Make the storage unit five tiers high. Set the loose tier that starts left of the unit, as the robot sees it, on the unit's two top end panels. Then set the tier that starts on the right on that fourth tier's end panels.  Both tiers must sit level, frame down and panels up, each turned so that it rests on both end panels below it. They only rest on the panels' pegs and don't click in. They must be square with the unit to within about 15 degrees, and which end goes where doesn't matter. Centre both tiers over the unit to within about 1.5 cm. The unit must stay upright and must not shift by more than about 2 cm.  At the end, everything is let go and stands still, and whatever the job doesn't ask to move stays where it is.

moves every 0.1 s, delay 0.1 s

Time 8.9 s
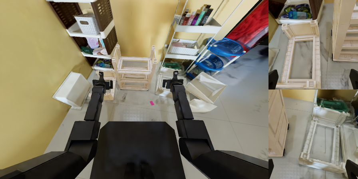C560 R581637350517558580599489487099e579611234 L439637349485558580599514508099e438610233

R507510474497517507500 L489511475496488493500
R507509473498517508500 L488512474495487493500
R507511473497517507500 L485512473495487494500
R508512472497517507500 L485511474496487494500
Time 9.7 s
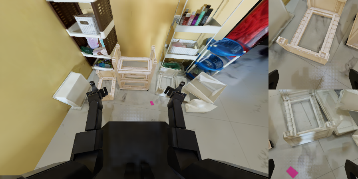C560 R590647328541570558581501442094e564613225 L426647328468572562590502543094e447612222

R504513473497517508500 L486512473496486493500
R508513471497517508500e496500494 L486513472495487493500e503500489
R511513471496518507500e502500494 L485513472495487493500e501499490
R511511474496515505500 L483512473495487495500
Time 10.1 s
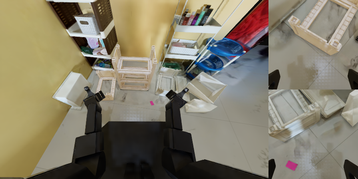C560 R593653317545578542562506422094e558613223 L421653318466580550580498559094e449612218

R510511477497516505500 L482512472495486495500
R510514473496518507495 L484515472495486494495
R505517473496517509495e502500499 L488517471495486493495
R505516474497517508500e508500499 L487518470494486493500e497499493
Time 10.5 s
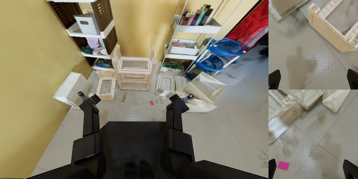C560 R597658305546584527540508409089e557613222 L412656308462584538567497574090e450612216

R511513476496515505500 L486519469494486493500e494499494
R511514476495515506500 L484518471493489495500
R509516476495515506500 L481513474495489496500
R506512485497511505500e510500501 L484509481496491497500
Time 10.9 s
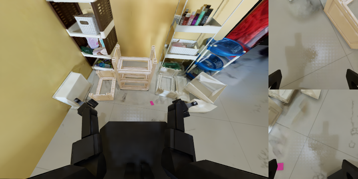C560 R601662295545588512520504402089e559613222 L408662298465590525552496585090e451612215

R502510488498509505500e513500501 L488508484496493497500
R508507489498505501500 L489507487497494498500
R508507490498505501500 L489506488498495499500
R504508489498506503500 L490505490498496499500e490499498
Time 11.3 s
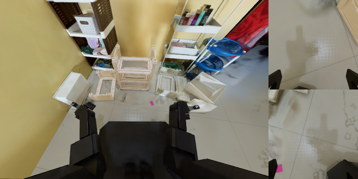C560 R602664292541591507509504400089e560613222 L405665292466592519545498589090e450612214

R504507491498505502500 L492504493498497499500e489499498
R503506492498505502500e509500500 L490503493498498500500
R502507492498505502500e510500500 L495505492498498499500
R507504494498502500500 L496507491498497498500
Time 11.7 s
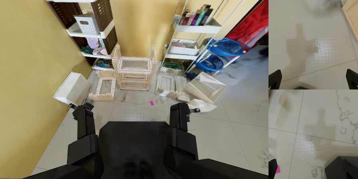C560 R602666288539592502501502400089e561613222 L403666291467593517541498591090e448611214

R504505494498503501500 L495506491498497499500
R502505496 L495504493498498499500
R501504498 L496502496
R502502499 L495501497
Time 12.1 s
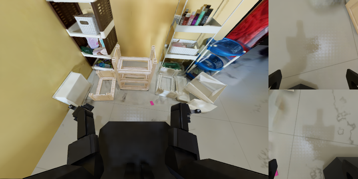C560 R603667287538592500499501400089e562613222 L403667289469594515539499592090e448611214

R502502499 L495501497
R502502500 L495501497
R502502499 L495501497
R502501500 L496501498
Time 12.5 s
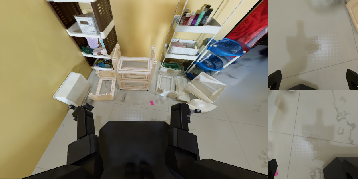C560 R603667287538593500499500400089e562613222 L402667289468594515539499592090e448611214

R503501500 L498501498
R502500500
hold
B506499501
